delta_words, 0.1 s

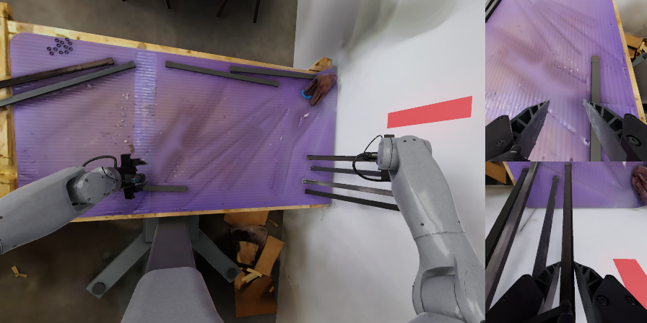R 671 633 -6, 61 79 -4, 7 0 100, 20. L -96 891 -51, 51 86 11, 7 8 -99, 55. Camera 967, 28 96 -2, 96 -28 0

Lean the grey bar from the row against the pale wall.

R right 0 close 20 L left 89 down 32 near 51 tipnear 4 cw 7 tipleft 5 open 1
